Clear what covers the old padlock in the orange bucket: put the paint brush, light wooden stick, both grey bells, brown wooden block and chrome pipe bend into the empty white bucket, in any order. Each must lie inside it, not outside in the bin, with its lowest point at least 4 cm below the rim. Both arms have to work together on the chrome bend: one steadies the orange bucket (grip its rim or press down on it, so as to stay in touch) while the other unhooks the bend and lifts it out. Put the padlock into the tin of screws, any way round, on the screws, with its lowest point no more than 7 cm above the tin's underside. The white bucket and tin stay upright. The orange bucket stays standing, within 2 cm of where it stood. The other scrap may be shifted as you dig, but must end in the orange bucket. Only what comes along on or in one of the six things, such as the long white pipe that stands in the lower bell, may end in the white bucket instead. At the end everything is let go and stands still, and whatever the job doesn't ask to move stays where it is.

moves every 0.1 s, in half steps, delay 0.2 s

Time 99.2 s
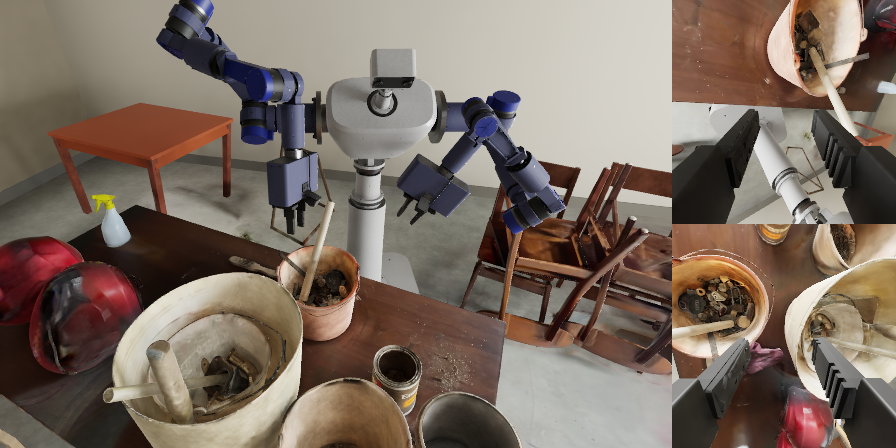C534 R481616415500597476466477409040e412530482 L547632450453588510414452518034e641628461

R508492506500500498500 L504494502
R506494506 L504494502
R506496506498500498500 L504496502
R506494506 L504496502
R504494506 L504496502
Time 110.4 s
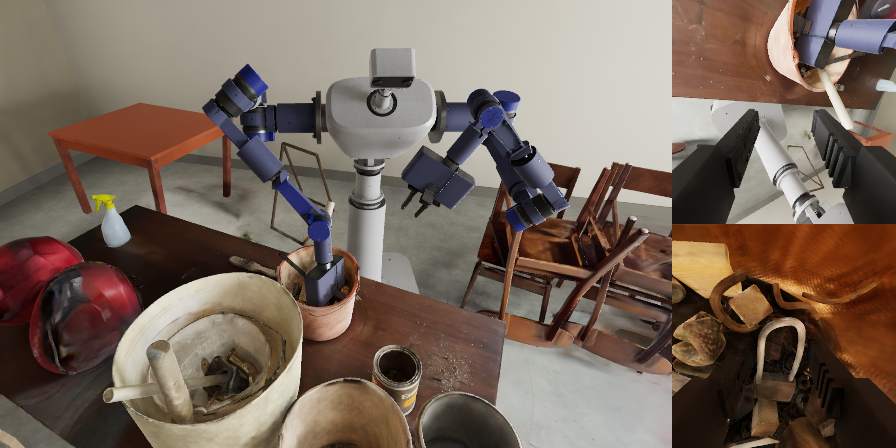C534 R497702429506597475456480413033e440562456 L549628451453588510414452519034e642626460

R500502502502500500472
R502502502500500500472
R508498496
R512494490
R510482494
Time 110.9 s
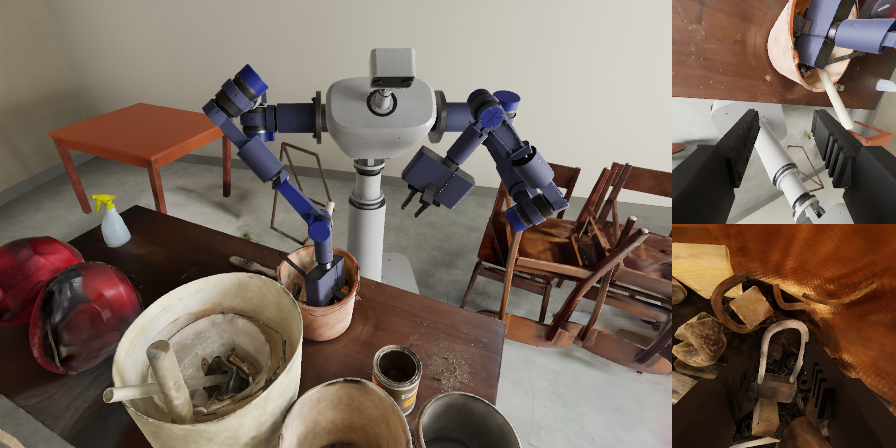C534 R497702429506597476455481413028e440563456 L549628451453588510414452519034e642626460

R506468498
R500446502
R496430502
R494412502500504498490
R496400502498506494490
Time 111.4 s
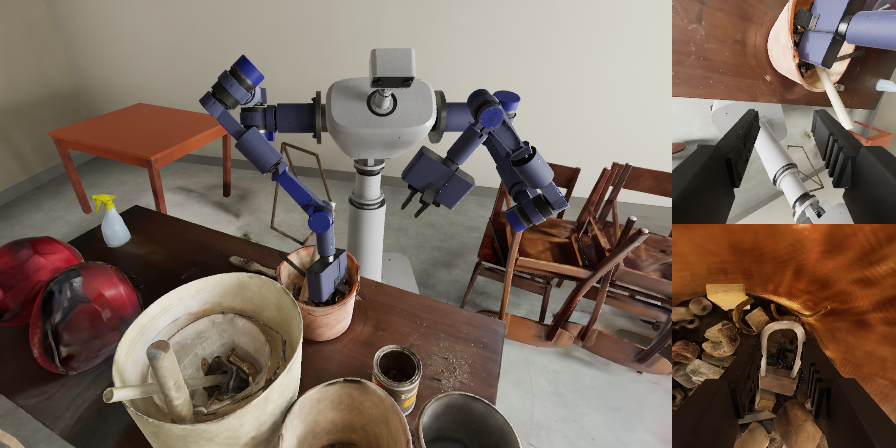C534 R499695428506597476456481412025e439559458 L549628451453588510414452519034e642626460

R502400494498508492490
R506404486498508492490
R521418471494516486490
R533432457493526480490
R542442445493526476490
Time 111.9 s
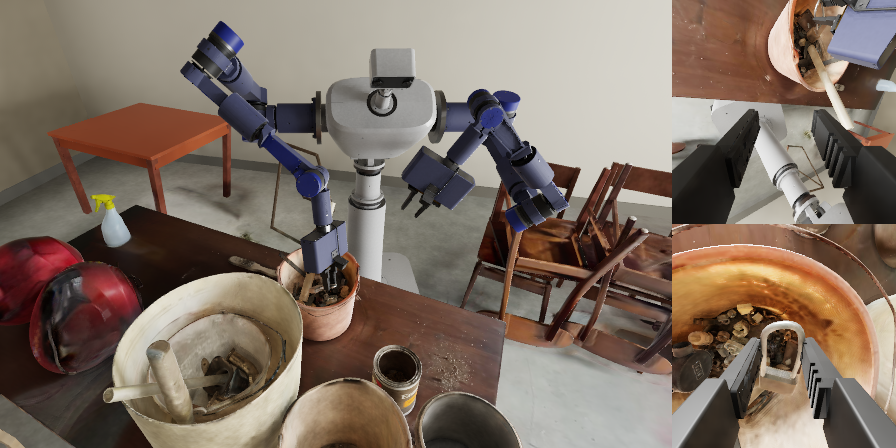C534 R499669426510596473449482416025e428544467 L549628451453588510414452519034e642626460

R544446439493526476490
R544450437493528476490
R546450437491526478490
R527472465494514488490
R508492492
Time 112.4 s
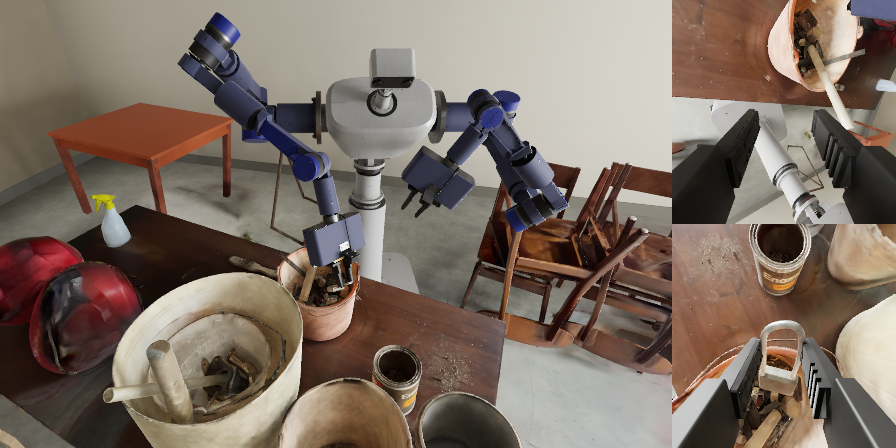C534 R510654412522590463426491433025e427541469 L549628451453588510414452519034e642626460

hold
hold
R508504490e504508492
R527512463500502496490e521526479
R552524431498506492490e539548463
R571534410496508492490e557570454
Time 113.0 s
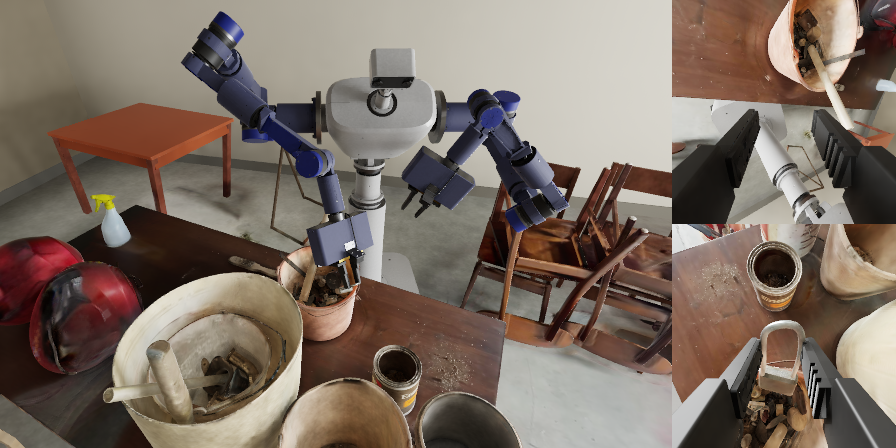C534 R513651408524589460423492437025e429540469 L549628451453588510414452519034e642626460

R581544402496508490490e569586452
R583552404496510490490e573594456
R576556414498510490490e571596464
R566552432498510490490e563588476
R549544451500508492490e548570485
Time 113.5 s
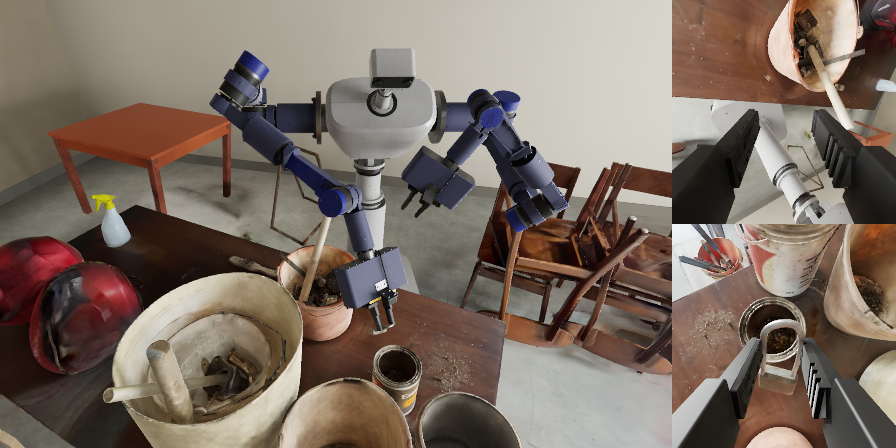C534 R530660385528585455418496443025e444559458 L549628451453588510414452519034e642626460

R531528473500504496490e530544493
R512512492e512516496
R502504500
hold
hold
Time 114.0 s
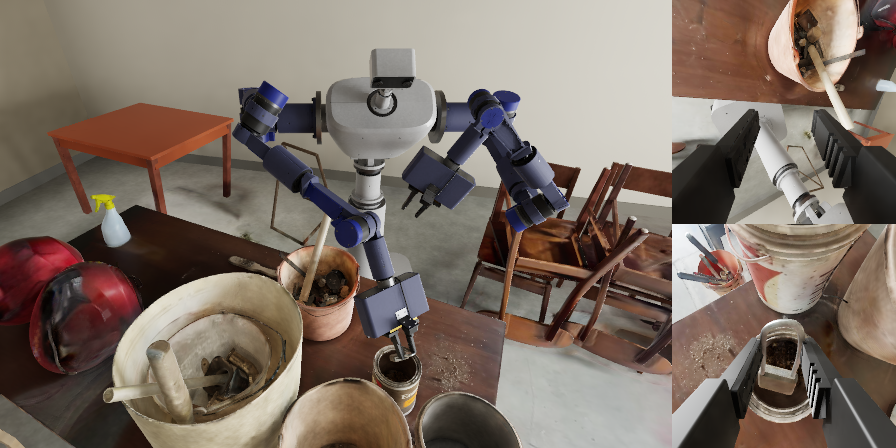C534 R541669374530583453415501447025e454574454 L550628451453588510414452518034e642626460

hold
R498508502
R494516502
R494522502
R498524502
R500524502
R500522500
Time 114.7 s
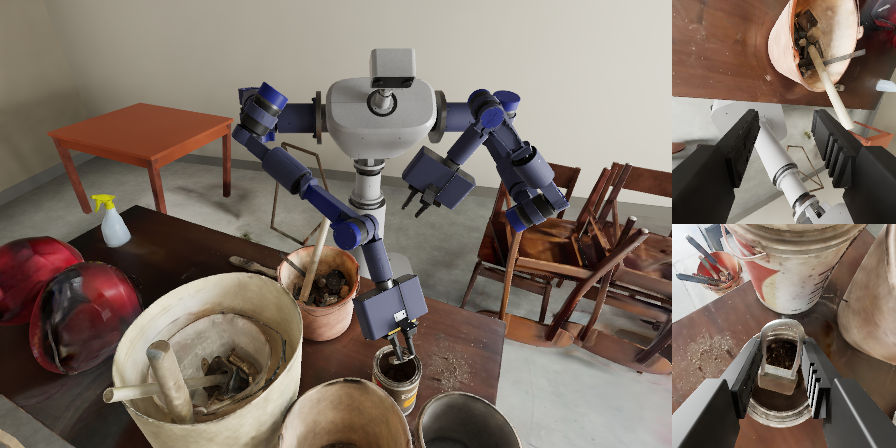C534 R541671373530583452415501447025e454575454 L550628451453588510414452518034e642626460

R500522502
R500524502
R500522500
R500522502
R500522502
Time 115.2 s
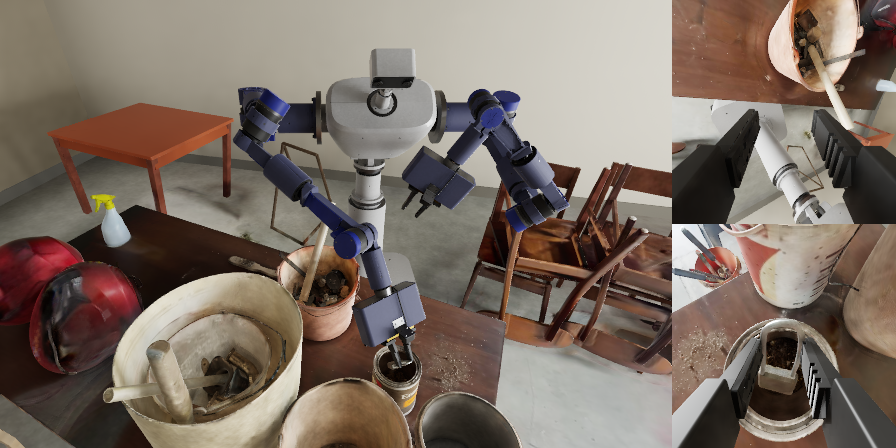C534 R541677374530583453415501447025e455578454 L550628451453588510414452518034e642626460

R500524502
R500524502
R500524502
R500522500
R500522502
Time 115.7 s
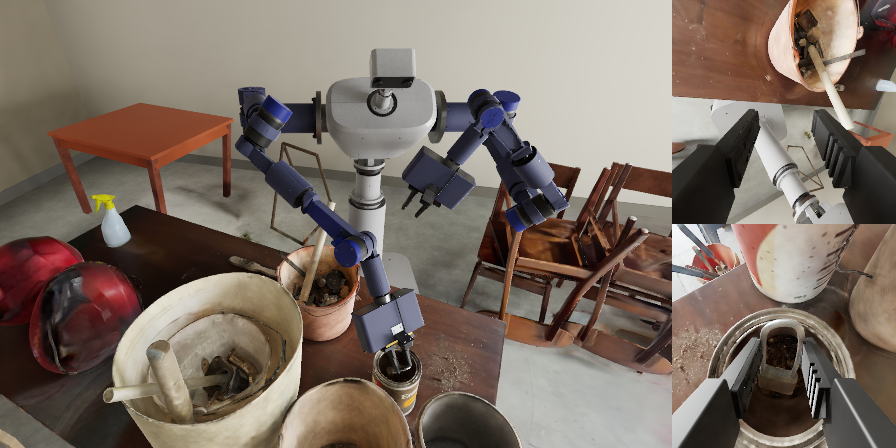C534 R540683375530583453415501447025e456581453 L550628451453588510414452518034e642626460

R500522502
R500524502
R500524502
R500522502
R500522500
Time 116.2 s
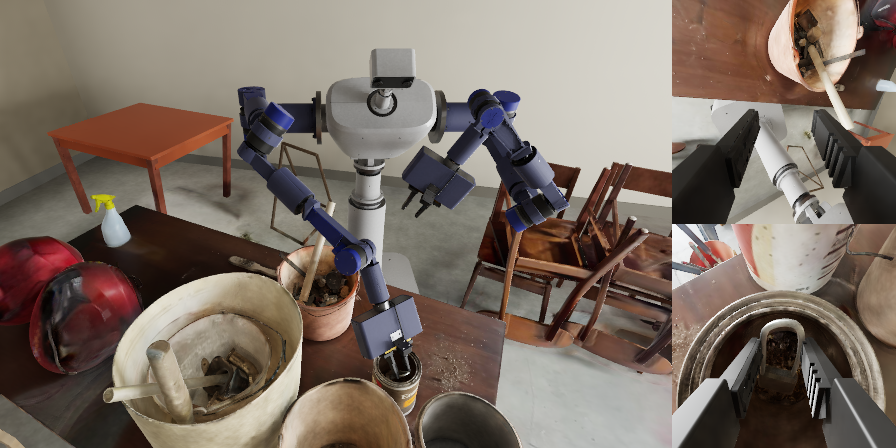C534 R540688375530583453415501447025e456584453 L550628451453588510414452518034e642626460

R500522500
R500514502
R500506502
R500502500500500500514
R500500500500500500514
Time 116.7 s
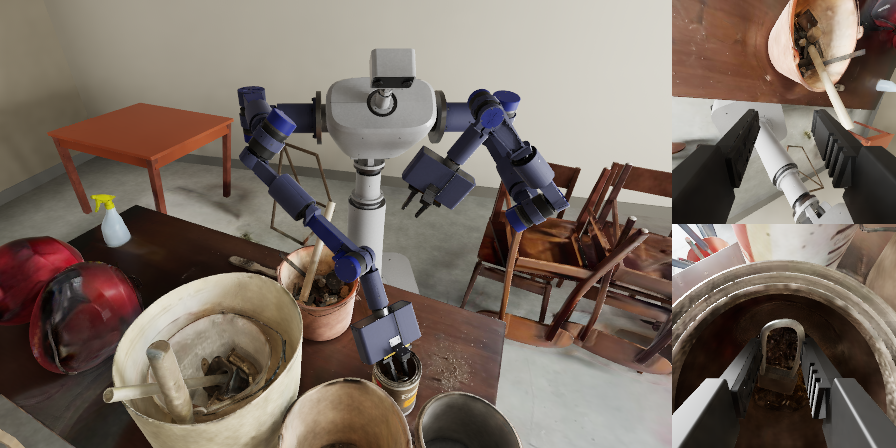C534 R540693375530583453415501447025e457587452 L550628451453588510414452518034e642626460

R500500500500500500511
hold
hold
hold
R498476504
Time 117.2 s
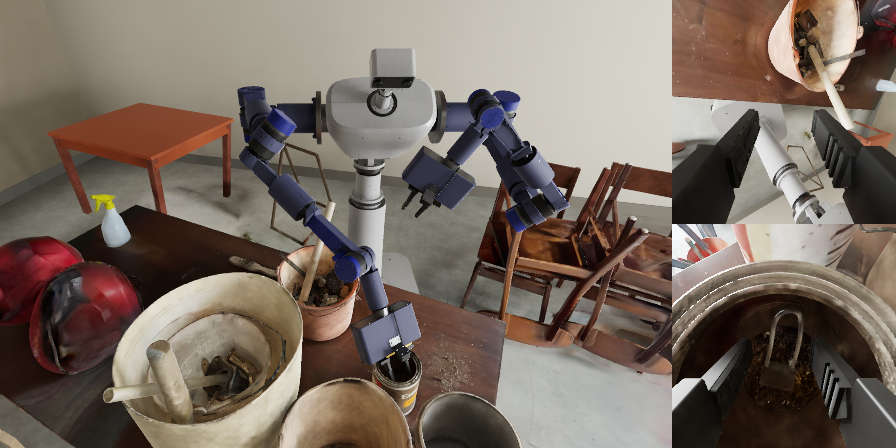C534 R540693375530583453415501447037e457587452 L550628451453588510414452518034e642626460

R496452508
R494440506
R494440508
R490428516
R485418522
R483412524
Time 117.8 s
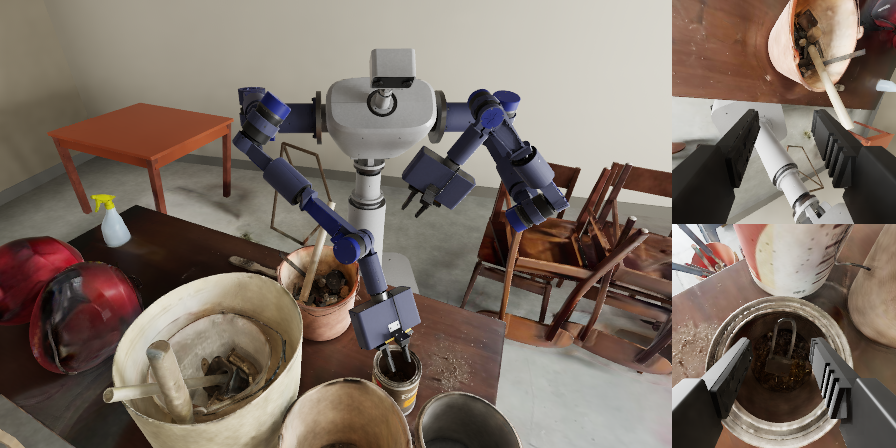C534 R539680377530583453415500447037e454576454 L550628451453588510414452518034e642626460

R483410526
R481408527
R481410527
R490446514
R498484502
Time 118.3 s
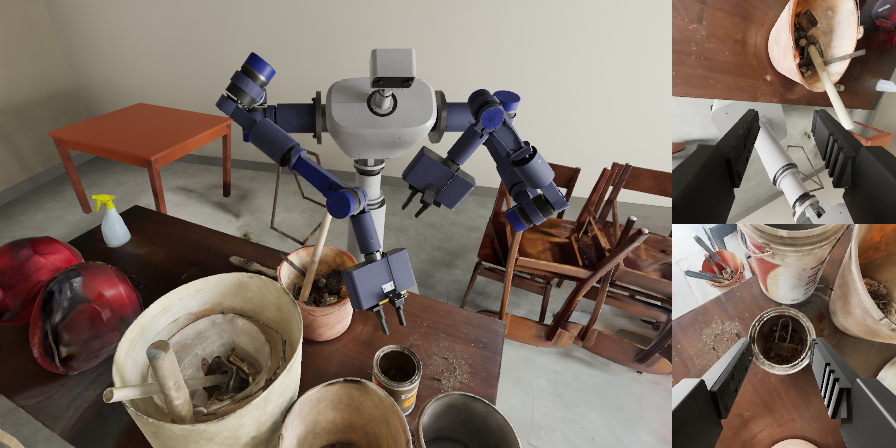C534 R534658384530583453415500447037e447559458 L550628451453588510414452518034e643626460

hold
hold
hold
hold
hold
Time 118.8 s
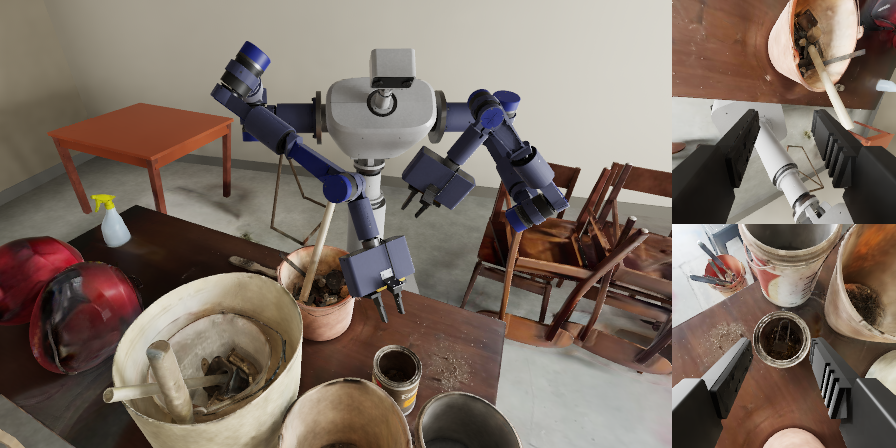C534 R534652385530582452415500447037e445554461 L549628451453588510414452518034e642626460

hold
hold
hold
hold
hold
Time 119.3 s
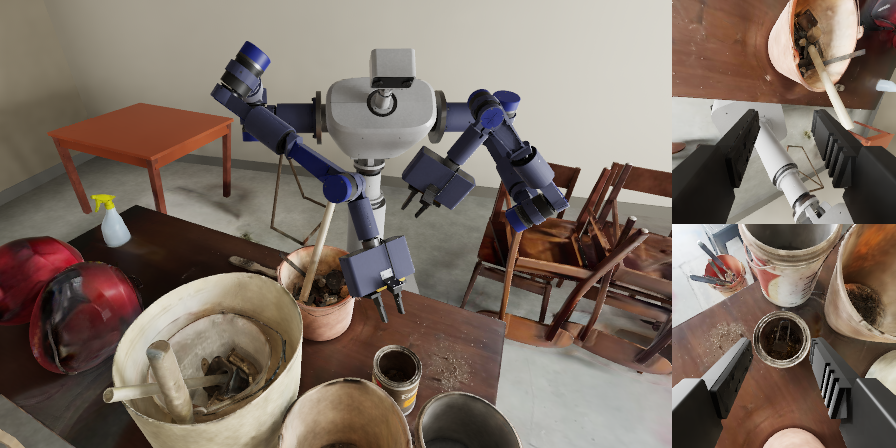C534 R534652385530582452415500447037e445554461 L549628451453588510414452518034e642626460

hold
hold
hold
hold
hold
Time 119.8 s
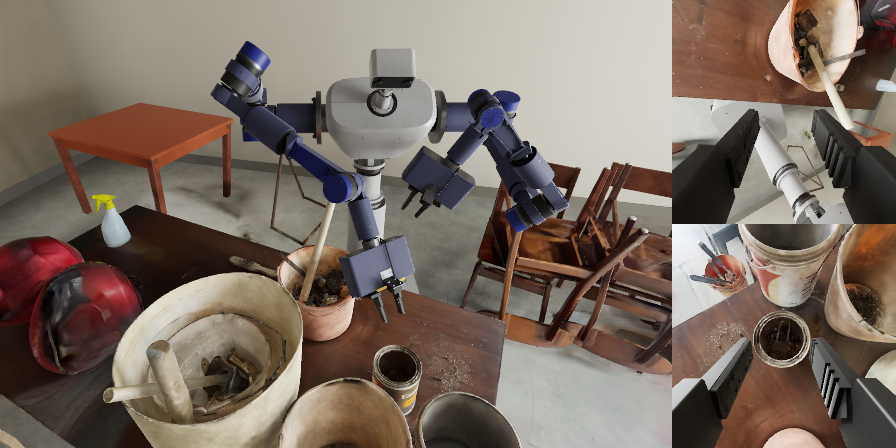C534 R534652385530582452415500447037e445554461 L549628451453588510414452518034e642626460

done
